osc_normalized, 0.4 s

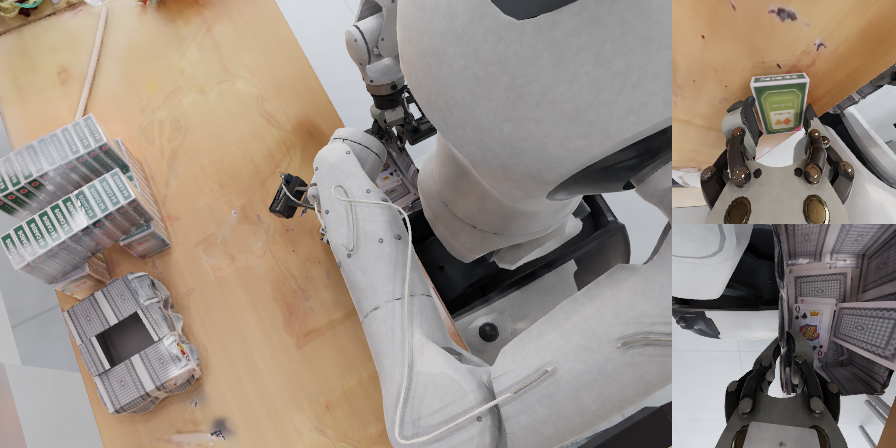R -22 -198 -77, 0 50 -87, 100 0 0, 7. L 176 -56 36, -6 -5 -100, -77 -63 8, 59. Camera 336 195 852, -16 -31 -94, -88 47 0

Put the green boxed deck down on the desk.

[0.000, 0.000, 0.000, 0.000, 0.000, 0.000, 1.00, 0.079, 0.178, 0.006, 0.013, -0.015, 0.193, 0.19]
